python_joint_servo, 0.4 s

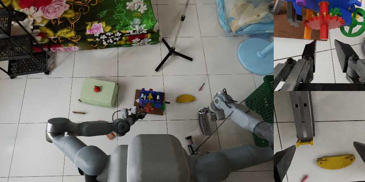R joints 41 16 -114 96 -67 46 -17, 331 -443 206, -2 3 -100, -7 100 4, 94. L joints 18 -41 73 -111 -107 -13 -24, 343 -13 183, 43 -57 -70, -10 -80 59, 29. Camera 59 51 1515, 32 0 -95, 0 -100 0
right.servo_j([0.707, 0.273, -1.985, 1.684, -1.165, 0.810, -0.294])
right.gripper.move(0.094)
left.servo_j([0.322, -0.720, 1.276, -1.931, -1.871, -0.226, -0.425])
left.gripper.move(0.029)

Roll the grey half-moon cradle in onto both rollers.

right.servo_j([0.691, 0.231, -2.100, 1.575, -1.375, 0.736, -0.085])
right.gripper.move(0.095)
left.gripper.move(0.030)
